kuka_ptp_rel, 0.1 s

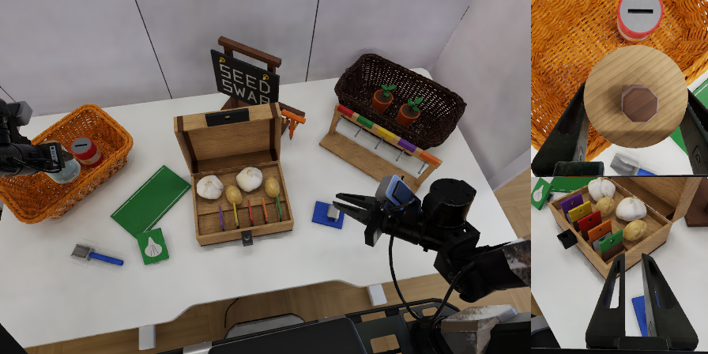R joints 12 91 -5 -63 36 -13, 262 -179 183, 62 72 -31, 76 -65 0, 16. L joints 9 124 -93 29 -5 6, 477 380 157, 53 -1 -85, -1 -100 1, 62. Camera 45 7 757, 46 -9 -89, -18 -98 0

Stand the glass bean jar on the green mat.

R: GRIP(15.0)
L: PTP_REL {A1 -2.39, A2 -0.93, A3 -1.63, A4 2.50, A5 0.87, A6 -1.82}
L: GRIP(20.9)
